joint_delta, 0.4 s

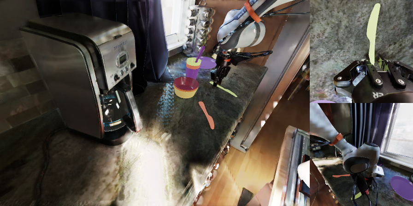R joints -11 13 -14 -131 6 143 -16, 477 -223 15, -2 2 -100, 26 97 1, 28. Camera 258 541 428, 52 -60 -61, -75 -67 1

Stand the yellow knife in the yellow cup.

R497504502495501520498472
